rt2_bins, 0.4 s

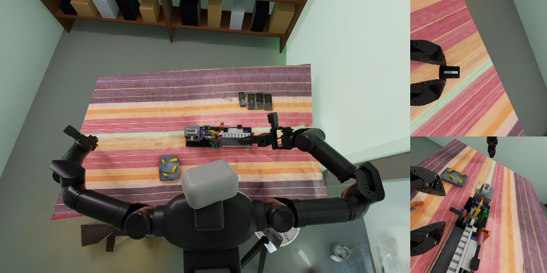R 356 -195 254, 23 71 -67, 38 -70 -61, 48. L 442 710 91, 31 40 -86, 78 -63 -1, 24. Camera 66 0 1286, 30 0 -96, -5 -100 -2

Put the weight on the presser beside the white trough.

0 128 128 128 128 128 128 119 121 109 130 123 124 121 255
